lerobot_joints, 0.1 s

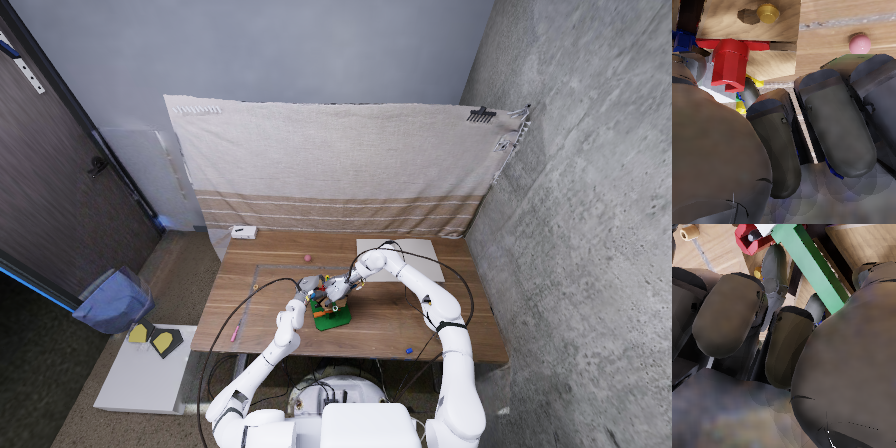R joints 27 -24 -83 -67 -90 64 -39, 518 56 199, 13 7 -99, 21 -98 -4, 27, tips -14 -149 235, -10 -179 234, 4 -138 136, 28 -137 128, 36 -151 114. L joints 46 41 30 -129 35 43 -24, 575 98 203, 20 -47 -86, 95 32 4, 28, tips -55 149 221, -52 184 221, -24 140 124, -1 144 121, 16 150 113. Camera -42 73 1317, 67 -2 -74, -2 -100 1
{"right_j1.pos": 27.0, "right_j2.pos": -23.7, "right_j3.pos": -83.3, "right_j4.pos": -67.1, "right_j5.pos": -89.6, "right_j6.pos": 64.0, "right_j7.pos": -38.7, "right_grip.pos": 29, "right_thumb_x.pos": -13.6, "right_thumb_y.pos": -148.7, "right_thumb_z.pos": 234.9, "right_index_x.pos": -9.9, "right_index_y.pos": -178.7, "right_index_z.pos": 233.8, "right_middle_x.pos": 3.7, "right_middle_y.pos": -138.2, "right_middle_z.pos": 136.1, "right_ring_x.pos": 28.2, "right_ring_y.pos": -136.9, "right_ring_z.pos": 127.7, "right_little_x.pos": 36.3, "right_little_y.pos": -150.8, "right_little_z.pos": 114.1, "left_j1.pos": 45.9, "left_j2.pos": 40.8, "left_j3.pos": 30.1, "left_j4.pos": -128.6, "left_j5.pos": 35.5, "left_j6.pos": 43.1, "left_j7.pos": -24.1, "left_grip.pos": 30, "left_thumb_x.pos": -54.7, "left_thumb_y.pos": 149.1, "left_thumb_z.pos": 220.7, "left_index_x.pos": -51.7, "left_index_y.pos": 183.7, "left_index_z.pos": 221.4, "left_middle_x.pos": -24.2, "left_middle_y.pos": 140.1, "left_middle_z.pos": 124.4, "left_ring_x.pos": -0.8, "left_ring_y.pos": 144.2, "left_ring_z.pos": 121.4, "left_little_x.pos": 16.0, "left_little_y.pos": 150.4, "left_little_z.pos": 113.2}

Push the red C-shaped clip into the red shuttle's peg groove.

{"right_j1.pos": 27.0, "right_j2.pos": -23.7, "right_j3.pos": -83.3, "right_j4.pos": -67.1, "right_j5.pos": -89.7, "right_j6.pos": 64.0, "right_j7.pos": -38.7, "right_grip.pos": 31, "right_thumb_x.pos": -13.6, "right_thumb_y.pos": -148.7, "right_thumb_z.pos": 234.9, "right_index_x.pos": -9.9, "right_index_y.pos": -178.7, "right_index_z.pos": 233.8, "right_middle_x.pos": 3.6, "right_middle_y.pos": -138.3, "right_middle_z.pos": 135.9, "right_ring_x.pos": 28.3, "right_ring_y.pos": -136.8, "right_ring_z.pos": 127.9, "right_little_x.pos": 36.3, "right_little_y.pos": -150.9, "right_little_z.pos": 114.0, "left_j1.pos": 42.4, "left_j2.pos": 45.7, "left_j3.pos": 34.5, "left_j4.pos": -130.0, "left_j5.pos": 29.6, "left_j6.pos": 46.0, "left_j7.pos": -19.4, "left_grip.pos": 32, "left_thumb_x.pos": -54.2, "left_thumb_y.pos": 149.9, "left_thumb_z.pos": 220.4, "left_index_x.pos": -51.5, "left_index_y.pos": 183.1, "left_index_z.pos": 221.2, "left_middle_x.pos": -24.2, "left_middle_y.pos": 140.2, "left_middle_z.pos": 124.3, "left_ring_x.pos": -0.8, "left_ring_y.pos": 144.2, "left_ring_z.pos": 121.4, "left_little_x.pos": 16.0, "left_little_y.pos": 150.4, "left_little_z.pos": 113.2}
